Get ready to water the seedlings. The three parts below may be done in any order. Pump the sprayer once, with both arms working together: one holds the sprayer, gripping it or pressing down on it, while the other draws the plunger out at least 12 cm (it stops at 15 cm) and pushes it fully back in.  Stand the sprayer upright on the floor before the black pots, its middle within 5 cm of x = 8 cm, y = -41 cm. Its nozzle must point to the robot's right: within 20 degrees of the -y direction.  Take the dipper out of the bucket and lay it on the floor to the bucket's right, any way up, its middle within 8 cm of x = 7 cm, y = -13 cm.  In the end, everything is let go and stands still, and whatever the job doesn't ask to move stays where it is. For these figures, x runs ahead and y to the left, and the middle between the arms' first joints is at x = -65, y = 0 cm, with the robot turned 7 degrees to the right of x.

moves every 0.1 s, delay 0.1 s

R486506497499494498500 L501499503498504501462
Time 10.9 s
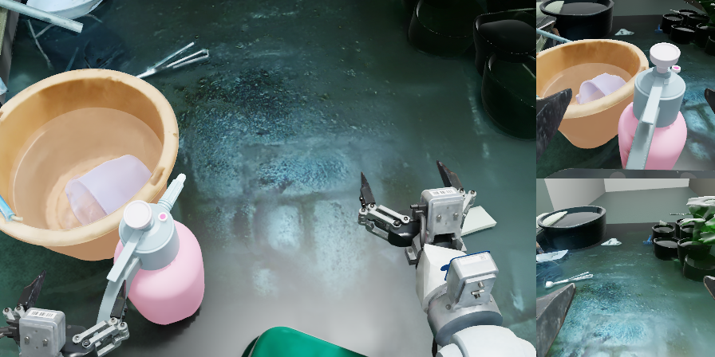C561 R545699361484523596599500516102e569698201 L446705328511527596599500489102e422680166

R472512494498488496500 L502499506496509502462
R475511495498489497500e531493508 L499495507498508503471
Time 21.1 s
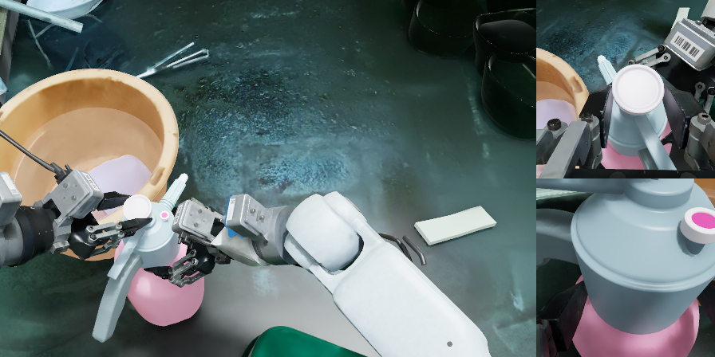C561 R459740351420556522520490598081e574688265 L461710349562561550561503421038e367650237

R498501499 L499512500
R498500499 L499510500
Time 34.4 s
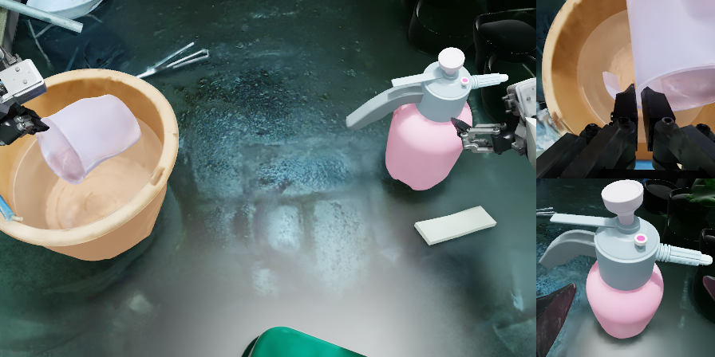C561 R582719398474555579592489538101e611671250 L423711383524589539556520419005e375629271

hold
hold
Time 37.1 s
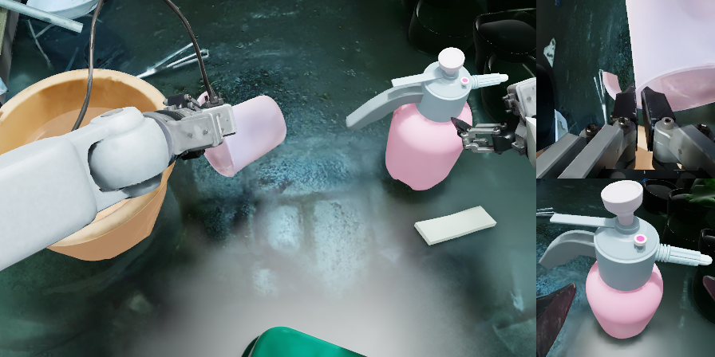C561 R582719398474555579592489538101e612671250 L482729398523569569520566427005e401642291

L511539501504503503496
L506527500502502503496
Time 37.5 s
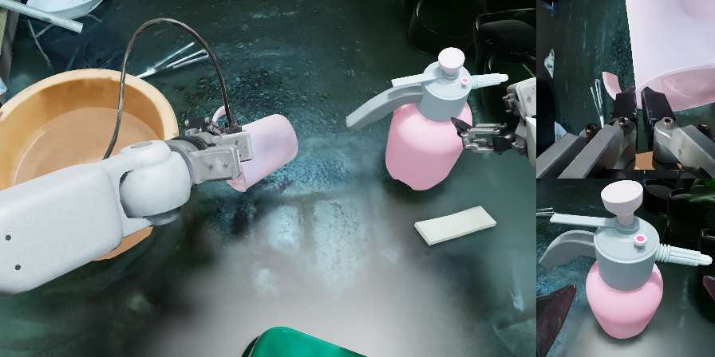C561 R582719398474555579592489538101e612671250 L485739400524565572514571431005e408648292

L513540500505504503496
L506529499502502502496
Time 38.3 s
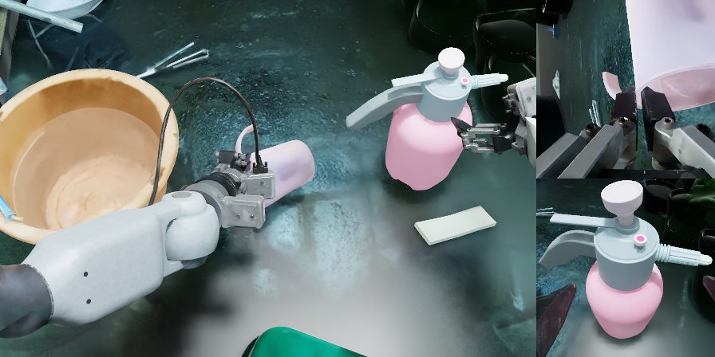C561 R582719398474555579592489538101e612671250 L493762402526558577504579439005e425662291

L502535499
L497530497
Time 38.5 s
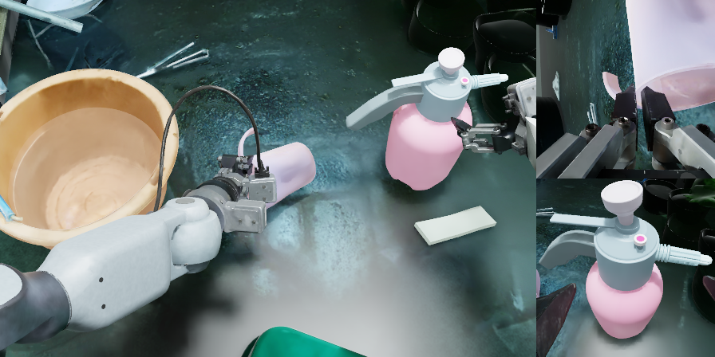C561 R582719398474555579592489538101e612671250 L496769401527557577503580440005e430665290

L494522501
L496513500
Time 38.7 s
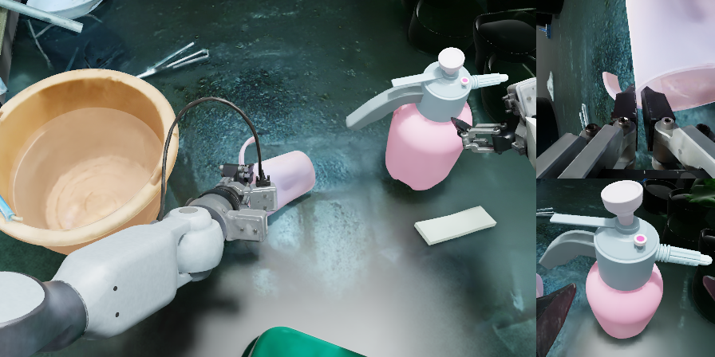C561 R582719398474555579592489538101e612671250 L495773402527557578503580440005e433668289

L497507499e503507495
L498502500500500501531e499505496
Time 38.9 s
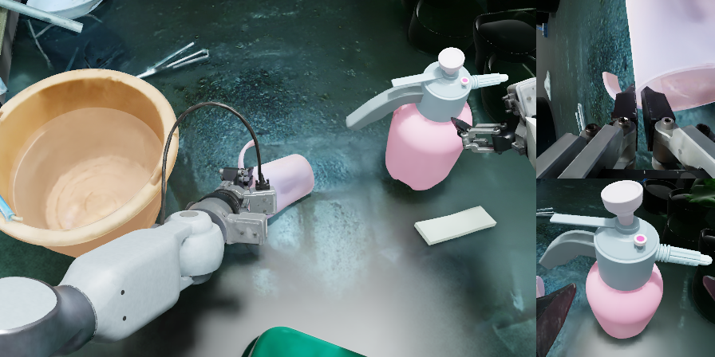C561 R582719398474555579592489538101e612671250 L495773402527557578502580440005e435669288

L498503499499500500531
L498503499499500500525
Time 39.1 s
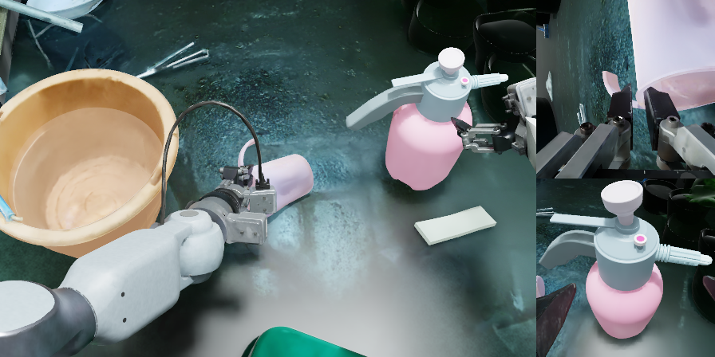C561 R582719398474555579592489538101e612671250 L495774402527557577502580440028e435669288

L498502499500500500508
L499502499
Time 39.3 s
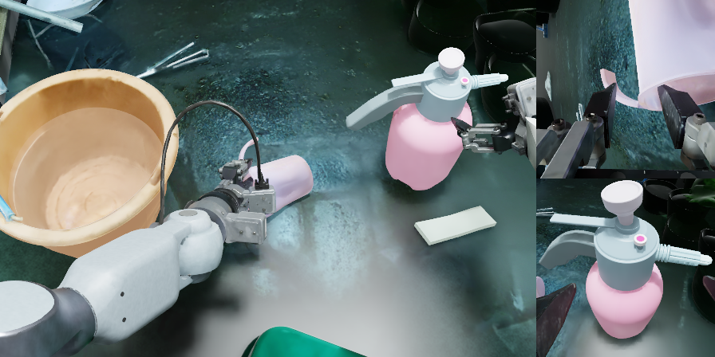C561 R582719398474555579592489538101e612671250 L494774402527557578503580440035e435670288

L500502498
hold
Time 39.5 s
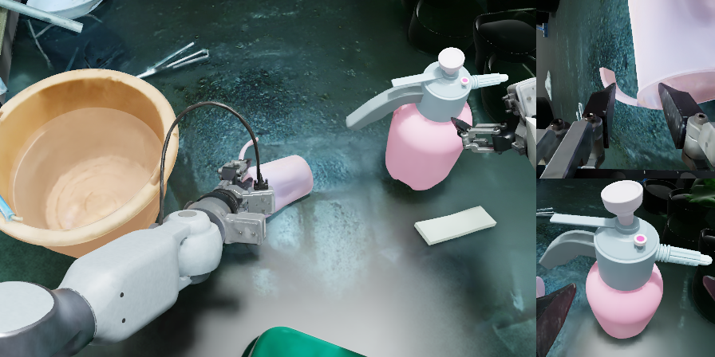C561 R582719398474555579592489538101e612671250 L494774401526557577502580440035e435670288

hold
L497492491
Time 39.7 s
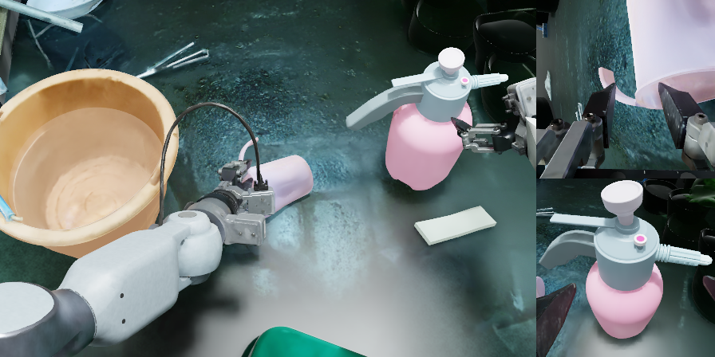C561 R582719398474555579592489538101e612671250 L494774401527557577502580440035e433670287

L494485482
L495472477
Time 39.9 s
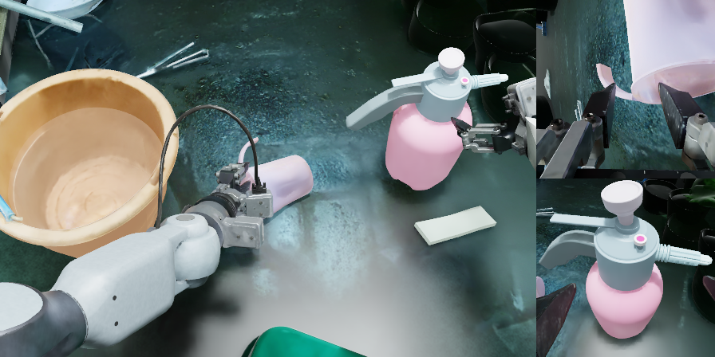C561 R582719398474555579592489538101e612671250 L490773398525558578502580440035e427668287

L502464474
L503457473
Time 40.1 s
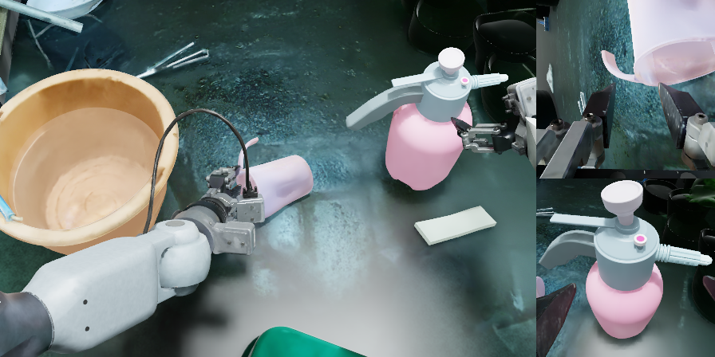C561 R582719398474555579592489538101e612671250 L489767393525558578502580440035e418665286

L502454472
L505469483
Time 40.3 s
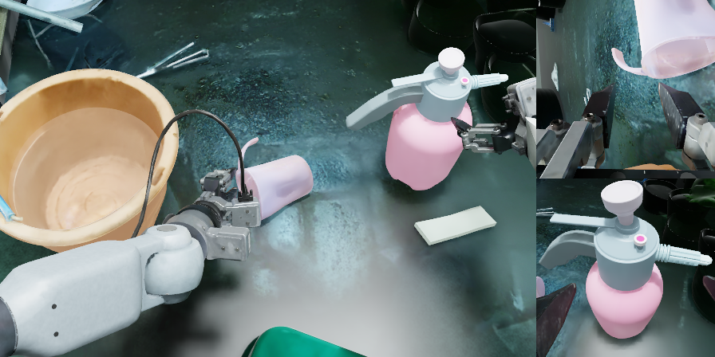C561 R582719398474555579592489538101e612671250 L487758388525558578502580440035e410661285

L508487494
L504497499
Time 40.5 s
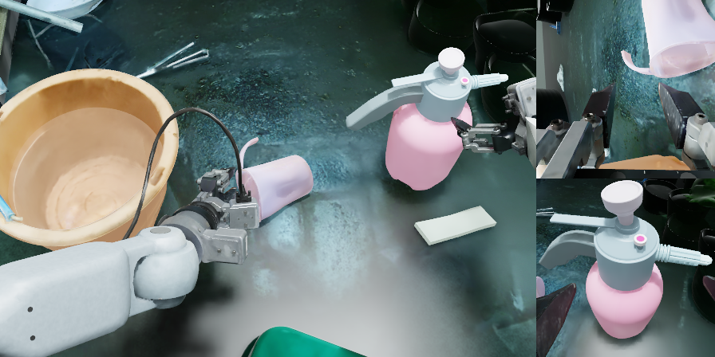C561 R582719398474555579592489538101e612671250 L489755386527558577502580440035e407659285

hold
hold
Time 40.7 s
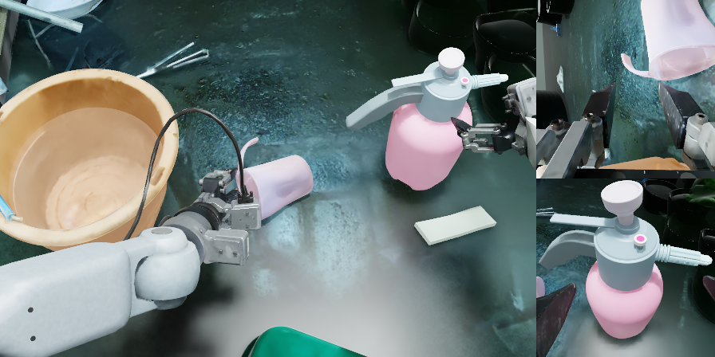C561 R582719398474555579592489538101e612671250 L489755386527558577502580440035e407659285

hold
hold
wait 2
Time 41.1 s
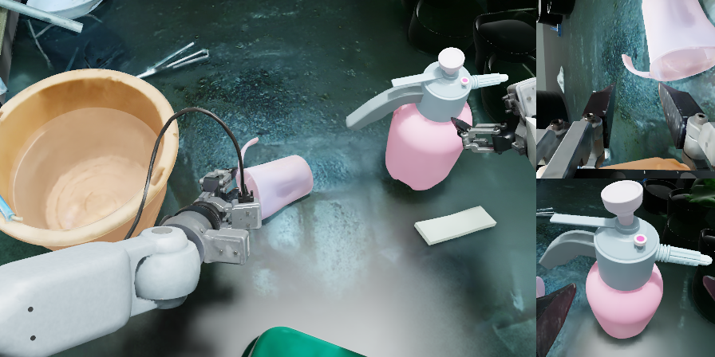C561 R582719398474555579592489538101e612671250 L489755386527557577502580440035e407659285

hold
hold
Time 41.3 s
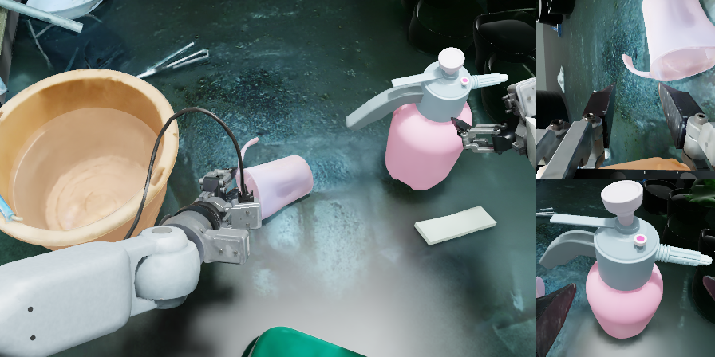C561 R582719398474555579592489538101e612671250 L489755386527557577502580440035e407659285

hold
hold
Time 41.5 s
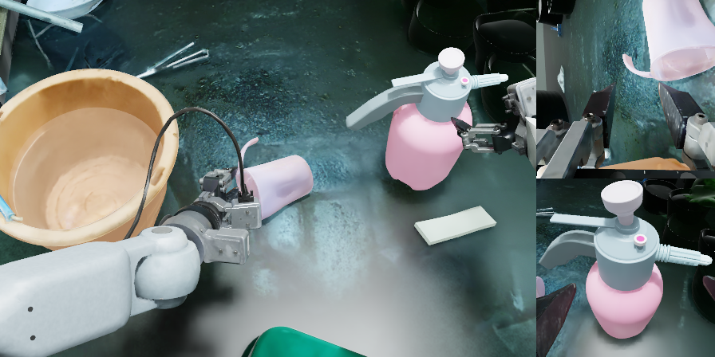C561 R582719398474555579592489538101e612671250 L489755386527557577502580440035e407659285

hold
hold
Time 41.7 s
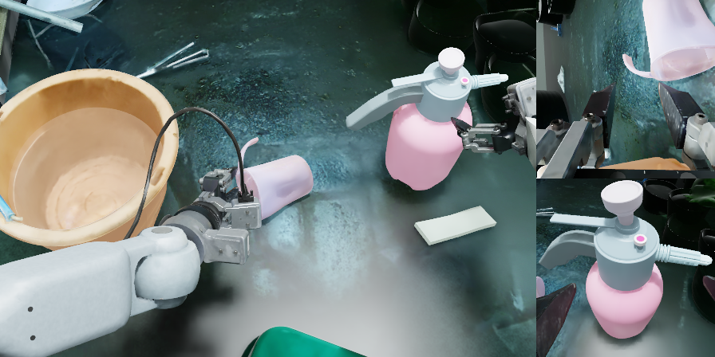C561 R582719398474555579592489538101e612671250 L489755386527557577502580440035e407659285

hold
hold
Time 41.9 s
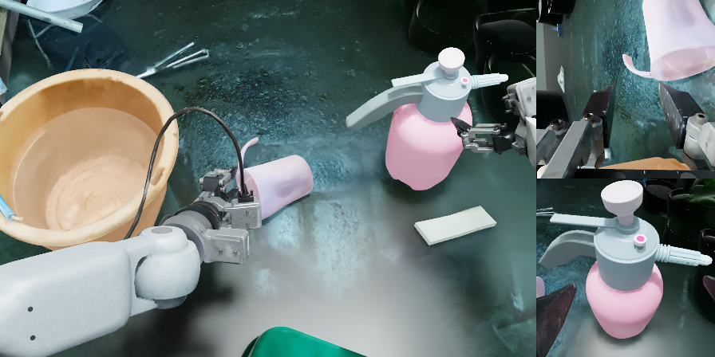C561 R582719398474555579592489538101e612671250 L489755386527557577502580440035e407659285

hold
hold
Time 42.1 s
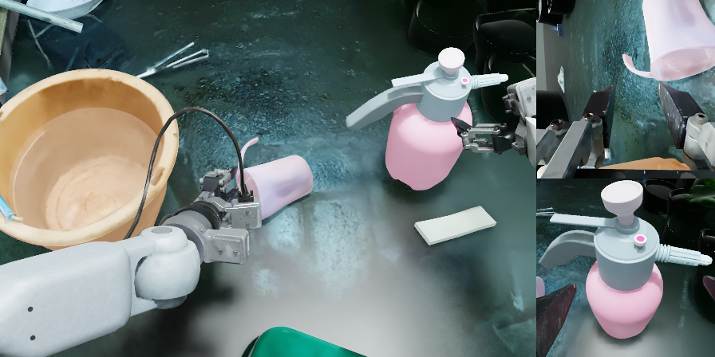C561 R582719398474555579592489538101e612671250 L489755386527557577502580440035e407659285

done
